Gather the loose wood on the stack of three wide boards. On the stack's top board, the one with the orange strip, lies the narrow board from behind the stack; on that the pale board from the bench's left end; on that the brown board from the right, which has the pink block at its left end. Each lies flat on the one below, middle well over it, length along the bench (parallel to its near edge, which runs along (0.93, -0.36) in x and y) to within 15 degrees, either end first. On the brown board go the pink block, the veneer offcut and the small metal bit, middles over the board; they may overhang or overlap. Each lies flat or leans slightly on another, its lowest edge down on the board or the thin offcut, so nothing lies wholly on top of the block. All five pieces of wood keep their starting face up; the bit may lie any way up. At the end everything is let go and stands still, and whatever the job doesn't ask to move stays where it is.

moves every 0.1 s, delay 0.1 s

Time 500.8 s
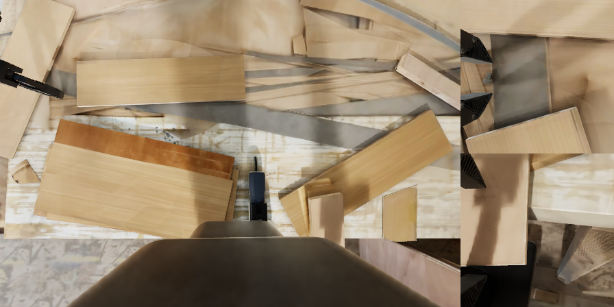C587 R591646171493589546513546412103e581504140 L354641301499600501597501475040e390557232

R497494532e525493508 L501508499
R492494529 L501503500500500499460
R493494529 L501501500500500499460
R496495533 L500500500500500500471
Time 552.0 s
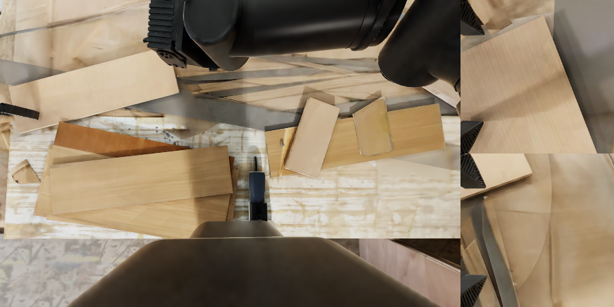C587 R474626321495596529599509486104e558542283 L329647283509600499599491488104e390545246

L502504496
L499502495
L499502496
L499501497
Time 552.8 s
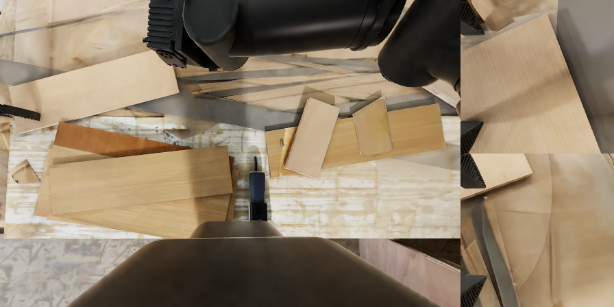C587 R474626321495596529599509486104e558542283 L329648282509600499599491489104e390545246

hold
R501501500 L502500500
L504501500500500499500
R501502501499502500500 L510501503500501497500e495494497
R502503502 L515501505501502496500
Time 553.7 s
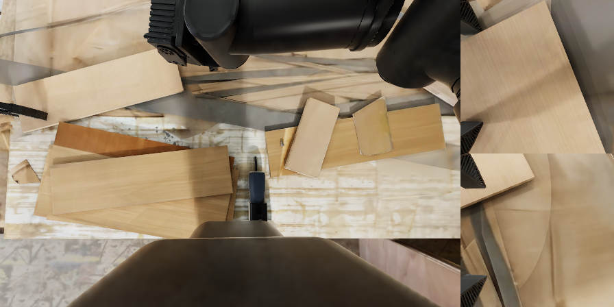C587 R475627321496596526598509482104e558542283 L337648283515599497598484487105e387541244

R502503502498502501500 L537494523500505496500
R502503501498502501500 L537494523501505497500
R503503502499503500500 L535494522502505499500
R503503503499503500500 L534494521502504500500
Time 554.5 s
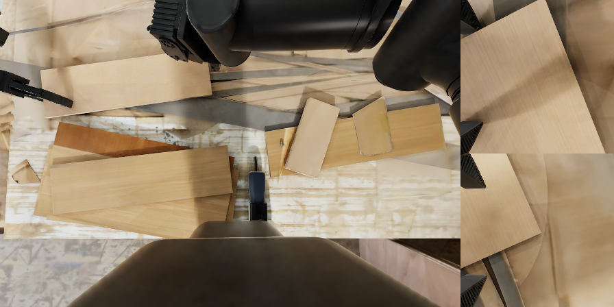C587 R476629323496597523597509477104e558543283 L359647294517598494596482477105e385534243

L503498505
L503498504
L503498504
L503498504
L502498504
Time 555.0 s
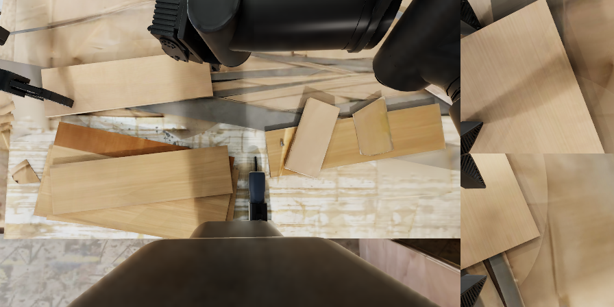C587 R476629323496597523597509477104e558543283 L359647295517598495596482477105e385534243

L501498503
L500499502
hold
hold
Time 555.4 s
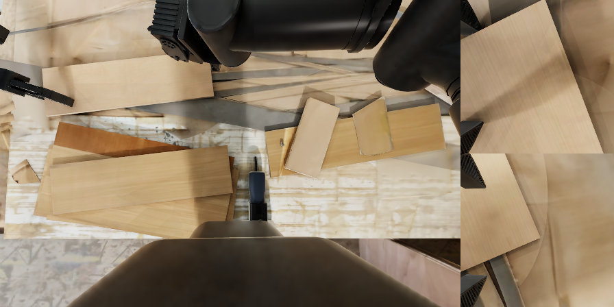C587 R476629323496597523597509477104e558543283 L360646295518598495595481477104e385533243

hold
R500504503
R501508506502501501500 L498499500
R502517512505501501500 L495498499501500502500
R503525514506501501500 L493498498501499503500
R504528513505501500500 L494497497501499503500
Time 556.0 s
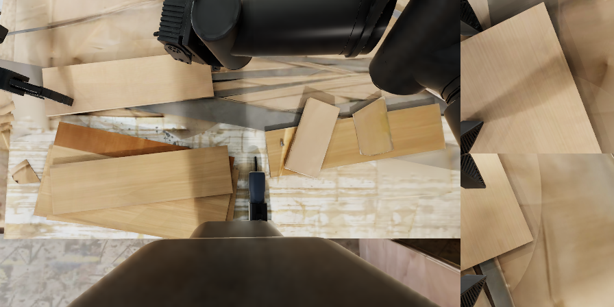C587 R476634327494596528597512477104e558545282 L359646296516599496596483476104e384533243

R502527509504501500500 L495497498501500504500
R499521504e493519490 L498498498501500504500
R496517500e492518490 L500498499501499504500
R490510496 L503499499
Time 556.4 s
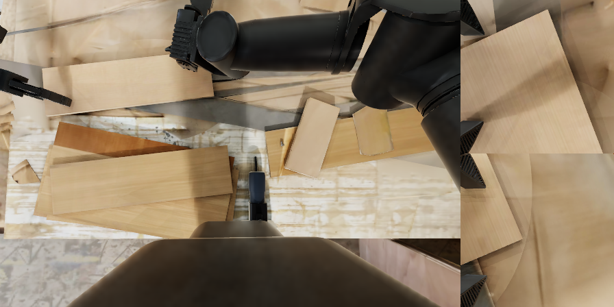C587 R477643331495594534596514477104e555551279 L357645295511599498597489477104e383531240

R487503497 L506499500
R485498497500499502500 L509500501500501499500
R485499493499499503500 L512500503501501498500
R482497492499498503500 L517500505501502496500
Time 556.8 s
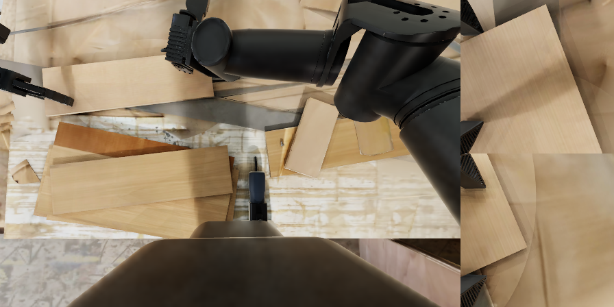C587 R474644331495594534596514477104e553556276 L359645295509600498597491477104e382531239

R478496490498498505500 L523500508501502494500
R476493490498498505500 L525498510501502494500
R474490489499497505500 L527496511501502494500
R474481489499496504500 L527487511502502494500
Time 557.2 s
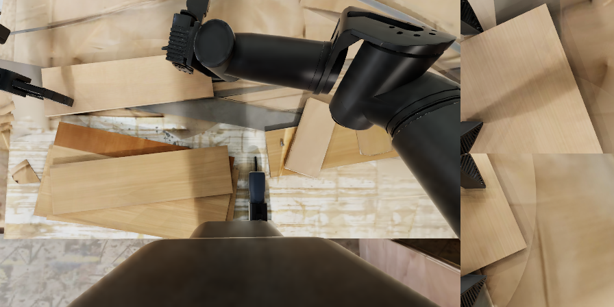C587 R474644330493594534596515477104e554559274 L359645295509600497597491477105e382530238

R475471491499497504500 L526480512502503494500
R473461494500496505500 L524473513502503494500
R475458495501496506500 L525470513502503493500
R476465495501496506500 L525475512503503493500
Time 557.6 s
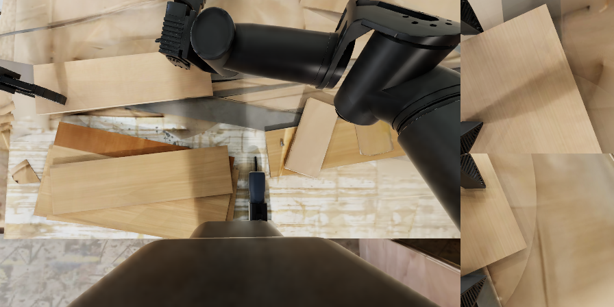C587 R474635329495594533596513477104e555557276 L359636295509600497597491477105e380527236

R476473494500497506500 L525482512503502494500
R477482493500497505500 L525490510502502494500
R476486493501496505500 L525495512502503494500
R476488492500496505500 L525497510501503494500
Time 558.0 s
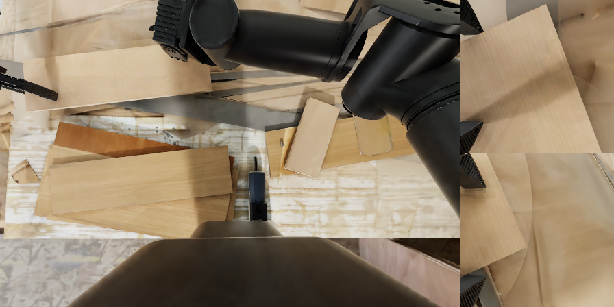C587 R474631330495594533596514476104e556555277 L359632295509600498597491477105e379525234

R477489492500496505500 L525497510501503494500
R477489492500496505500 L526497510501503494500
R477490493500497505500 L526498510502503494500
R477490493500497505500 L526498510502503494500
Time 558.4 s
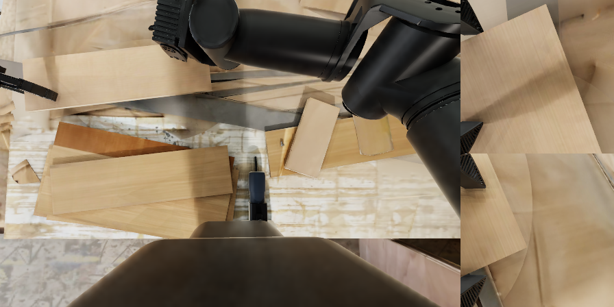C587 R474631330495594533596514477104e556555277 L359632295508600498597491477105e379525234

R477489493500497505500 L526498510501503493500
R477489493500496505500 L526498510501503493500
R477490493501496505500 L525498511502503494500
R477490493501497505500 L525498511502503494500
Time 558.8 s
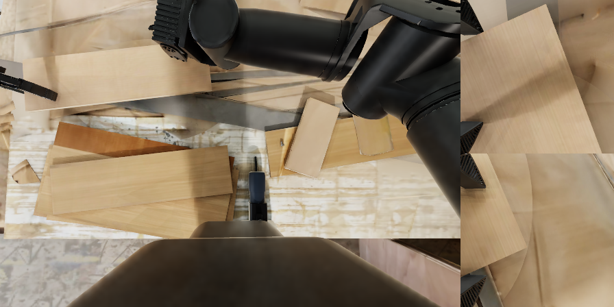C587 R474631330495594533596513477104e556555277 L359632295509600498597491477105e379525234

R477490492500497505500 L525498510501503494500
R477491491500496505500 L526498509501503493500
R476491491500496505500 L525498509501503494500
R476491492500496505500 L525498510502503494500
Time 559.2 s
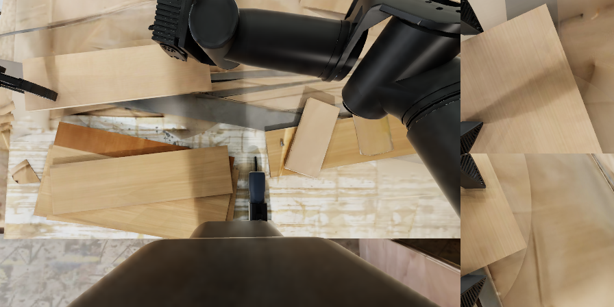C587 R474631330495594533596513476104e556555277 L359632295509600498597491477105e379525234

R476490492500496505500 L525498510502503494500
R476490492500496505500 L525498510501502494500
R476490492500496505500 L525498510501502494500
R476490492500497505500 L525498510502503494500
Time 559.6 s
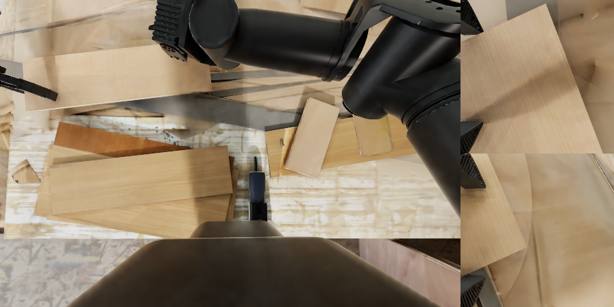C587 R474631330495594533596513477104e556555277 L359632295509600498597491477105e379525234

R477490492500497506500 L525498510502503493500
R476490492500496505500 L525498510502502493500
R476490492500496505500 L525498509501502494500
R476490492500496505500 L525498509501502494500
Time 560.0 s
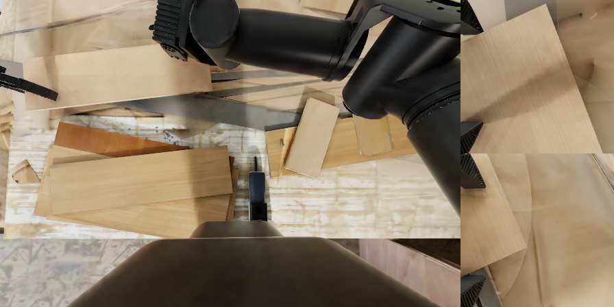C587 R474631330495594533596513477104e556555277 L359632295509600498597491477105e379525234

R476490492500496506500 L524498510501503494500
R476490493500496506500 L524498510501503494500
R476490493500497505500 L525498510501503494500
R476490492500497505500 L525498510502503494500
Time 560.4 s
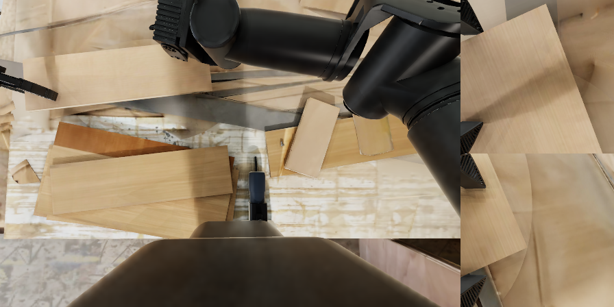C587 R474631330495594533596514477104e557555277 L359632295509600498597491477105e380525234

R476490492501497505500 L524498509502503494500
R475490492501496505500 L524498509501502494500
R475491490500496505500 L524498509501502494500
R476491490500496505500 L524498509501502494500
R476491490500496505500 L524498510501502494500
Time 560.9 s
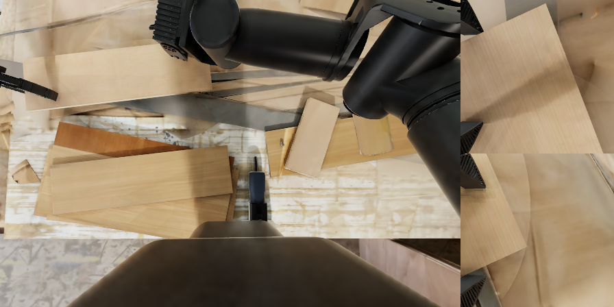C587 R474631330495594533596514476104e557555277 L359632295509600498597491477105e379525234

R475491490500496505500 L524498510501503494500
R476491491500496505500 L525498509502503494500
R476491491500496505500 L525499509502503494500
R477491486499496505500 L526498505501502494500
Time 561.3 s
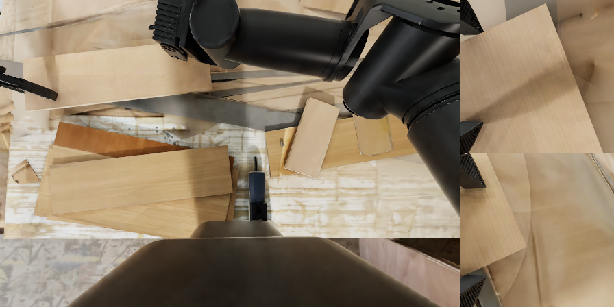C587 R474631330495594533596514476104e557555277 L359632295509600498597491477105e379525234

R478491482499496505500 L526498500501502494500
R481492470498496506500 L529498488501503493500
R484492461497496506500 L530498479502503493500
R487493447495496506500 L532498465501502493500
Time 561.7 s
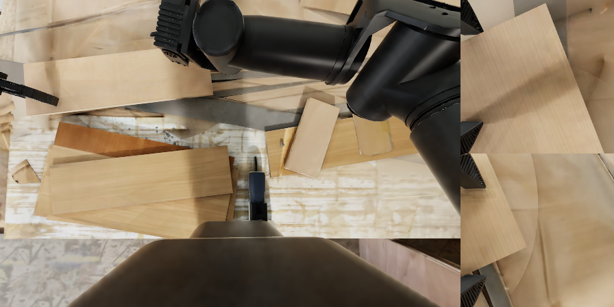C587 R476631323494595531596514476104e561557276 L360632288508600498597491476105e377524226

R490492439494496507500 L533497456501502494500
R491493432494496507500 L534498449501502494500
R492493431494497507500e517509492 L534498445501502493500
R493494430493496507500e515508492 L535500441500502493500
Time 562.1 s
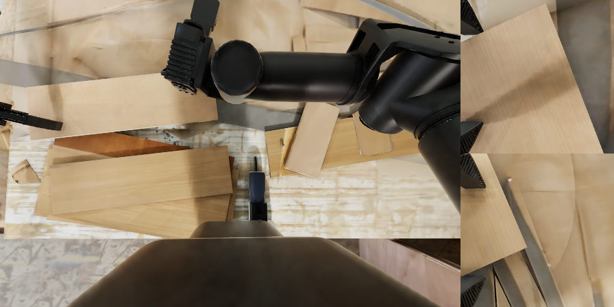C587 R480631303492597524596514474104e569561273 L364632270508600499597492476105e375522209

R494492432494496507500 L536502439499503493500
R494492433494497507500 L536502438499503493500e508479453
R494492432494497507500 L536502436499502493500e511474455
R494493435495497508500e506508492 L536503434497502493500
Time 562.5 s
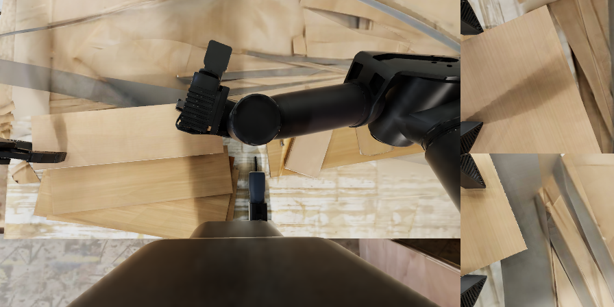C587 R485631278490598514596513474104e576566269 L369632248508600500596492474105e378517188

R494494438495497508500e503506494 L537505437498502493500
R493495451496497507500 L536507449499501493500
R491497459497498506500 L535509456498500493500
R490500472498499506500 L532509471499501493500
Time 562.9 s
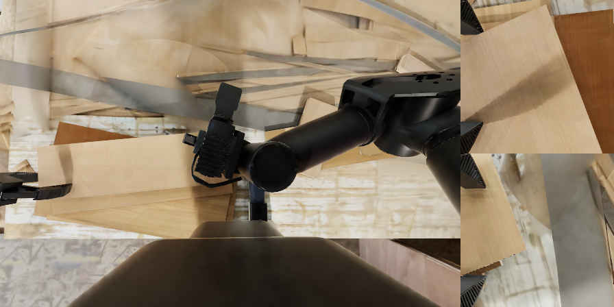C587 R490633254488599506595514474104e579569265 L374634224508600499596492474105e384509173

R488501480499499506500e494497504 L529510480499501493500
R488500492500499505500e492491511 L525509489499501494500
R487497498502498504500 L521507493499501495500
R488496502502499504500 L514505497499501496500
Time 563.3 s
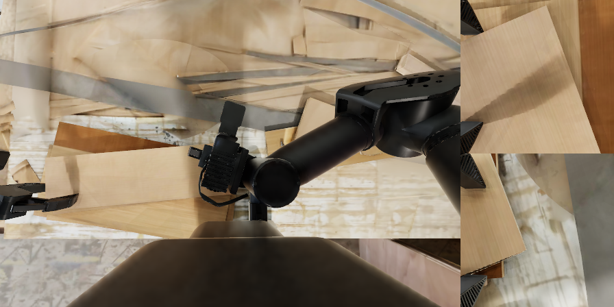C587 R492637248488599503596512473104e579569265 L376636220509600498596491474105e386508170

R491497501501499503500 L510504497499501497500e498497505
R493498501e492488513 L507502497500500498500
R496499502501500501500e491486516 L504501496499500499500
R496497504 L503500496
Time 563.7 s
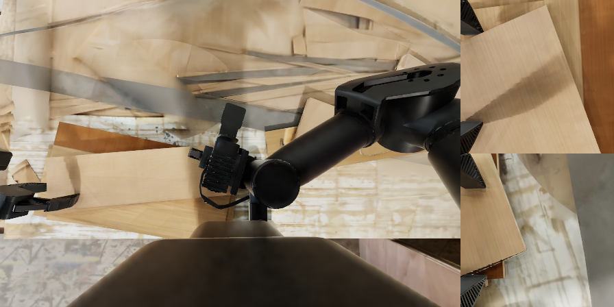C587 R492638247487599502595513473104e577567267 L375637220508600499596492474105e385508171

R497497502 L501500496
R497497501 L501501495
R496497502e495493507 L502501496
R497498502e495493507 L502501496
